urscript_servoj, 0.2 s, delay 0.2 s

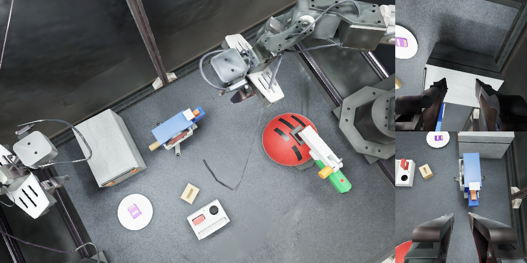R joints -42 1 6 27 60 -51, 242 -83 226, -2 56 -83, 100 1 -2, 19. L joints 69 -12 22 -11 70 56, 296 314 192, 5 -25 -97, 98 22 0, 36. Camera 131 52 753, 15 -8 -99, -51 -86 0
servoj([-0.7356, 0.0248, 0.0981, 0.4656, 1.0429, -0.8873]) # right
rq_move(165) # right
servoj([1.2065, -0.2103, 0.3777, -0.1991, 1.2157, 0.9809]) # left
rq_move(83) # left

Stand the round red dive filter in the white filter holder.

halt
